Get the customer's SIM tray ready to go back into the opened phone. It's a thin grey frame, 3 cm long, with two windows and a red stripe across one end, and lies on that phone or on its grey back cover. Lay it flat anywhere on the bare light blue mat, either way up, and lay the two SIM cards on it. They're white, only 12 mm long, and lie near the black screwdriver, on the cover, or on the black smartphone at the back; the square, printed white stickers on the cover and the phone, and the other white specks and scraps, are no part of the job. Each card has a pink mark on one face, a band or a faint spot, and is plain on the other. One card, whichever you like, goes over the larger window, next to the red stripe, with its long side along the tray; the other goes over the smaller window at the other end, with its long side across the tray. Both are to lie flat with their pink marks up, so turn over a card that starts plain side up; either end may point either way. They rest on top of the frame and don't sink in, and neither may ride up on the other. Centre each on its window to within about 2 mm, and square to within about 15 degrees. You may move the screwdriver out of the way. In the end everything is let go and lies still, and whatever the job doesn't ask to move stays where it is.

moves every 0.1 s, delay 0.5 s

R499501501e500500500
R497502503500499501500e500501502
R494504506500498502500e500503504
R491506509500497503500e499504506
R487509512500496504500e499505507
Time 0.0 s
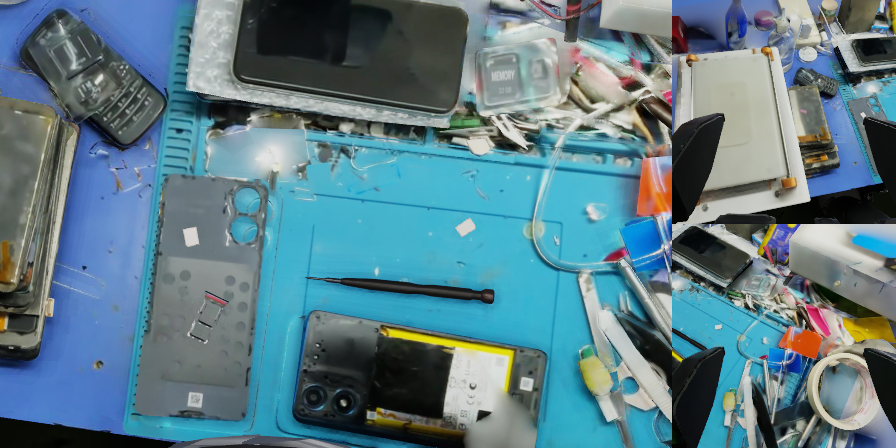C584 R565671259465559572591505541082e569665196 L428650255528558577594498467082e428638182

R483512515500495504500e498506509
R478513518501494505500e498508511
R473514520501493505500e497508513
R468515521501492506500e497508515
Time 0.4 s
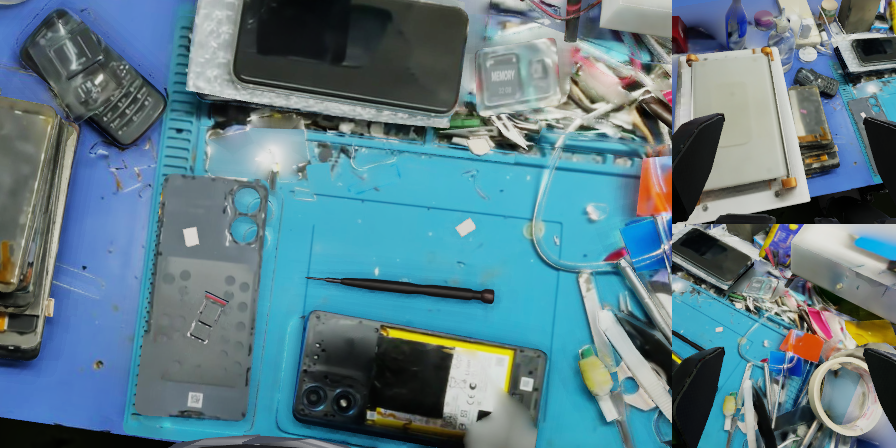C584 R564672261463559572591506541082e569666197 L428650255528558577594498467082e428638182

R463515522500490506500e497508517
R458515521500490507500e496508519
R453515520500489506500e495508521
R448515518500489506500e494508521
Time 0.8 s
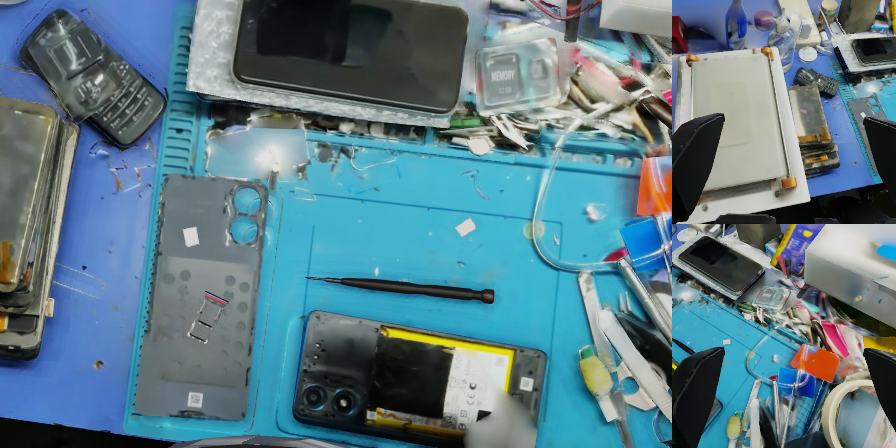C584 R558675267457556571588510546082e568668201 L428650255528558577594498467082e428638182

R444514516499488505500e494507523
R440513512499487505500e493506524
R437512507499487505500e492506524
R436512502498487504500e491505523
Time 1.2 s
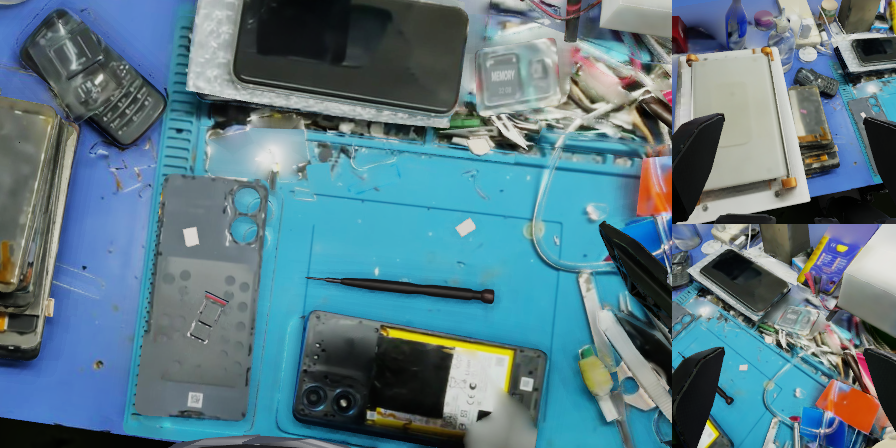C584 R546680274446552567583516554082e567671207 L428650255528558577594498467082e428638182

R435511497498487502500e490504525
R436512492498486501500e490503525
R438512487498486500500e489502524
R442513482498487498500e489501523
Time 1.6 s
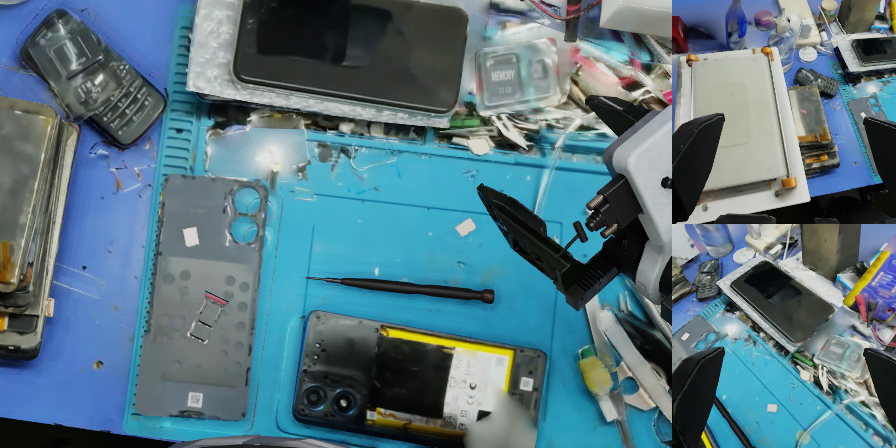C584 R528685281436549559574521563082e565674215 L428650255528558577594498467082e428638182

R445513478498487496500e489500523
R451515474498487495500e489498522
R456516472498488494500e489498521
R463517470499488492500e489497519
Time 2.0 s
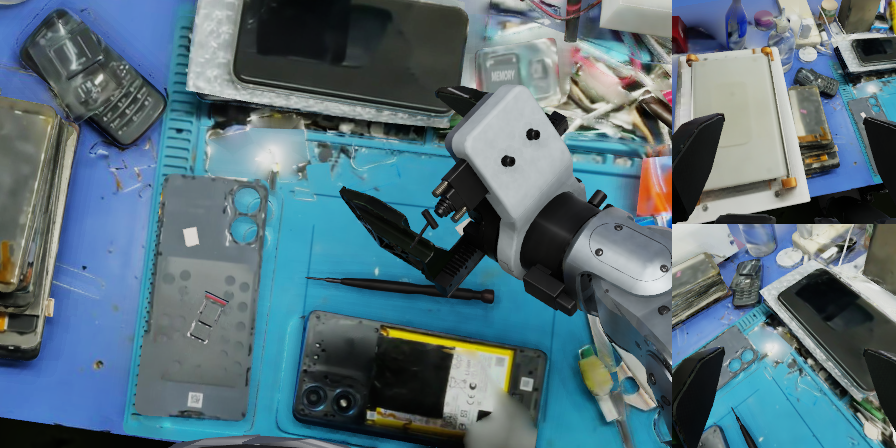C584 R508690280428549549565523573082e561675223 L428650255528558577594498467082e428638182

R468517469500489491500e489497519
R475518470501490490500e490496517
R481518471501491490500e490496515
R487518474501491490500e491495514
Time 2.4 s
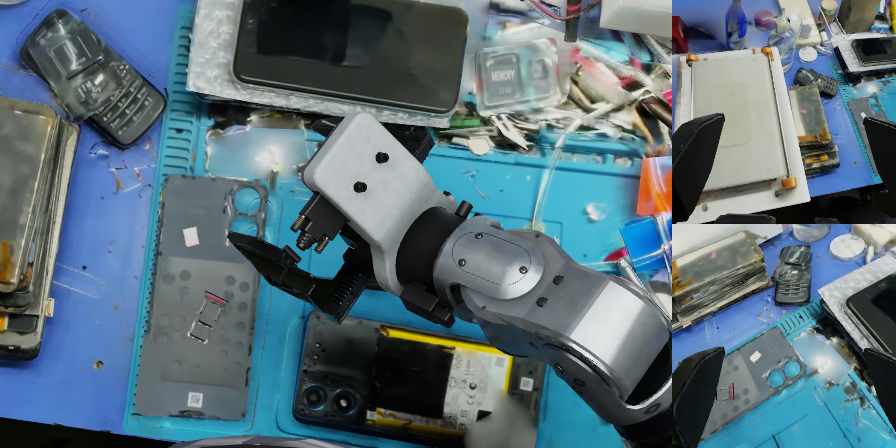C584 R489696273426556536555521581082e557674232 L428650255528558577594498467082e428638182

R491517476502492490500e492495513
R494515479502493491500e492495512
R496512482503494492500e493496510
R498510486503495493500e494496508
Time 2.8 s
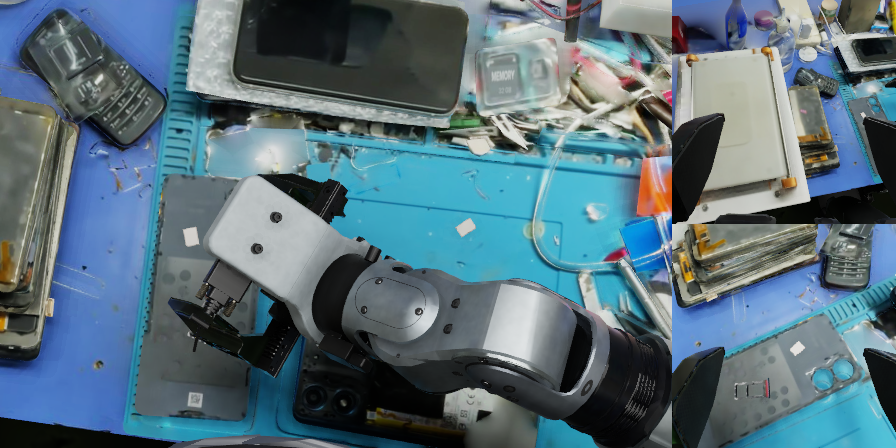C584 R482702265429564530549514586082e554673237 L428650255528558577594498467082e428638182

R499507489502495494500e495497507
R499505492502496496500e496497506
R498501495501497498500e497498504
R497499497e498499503
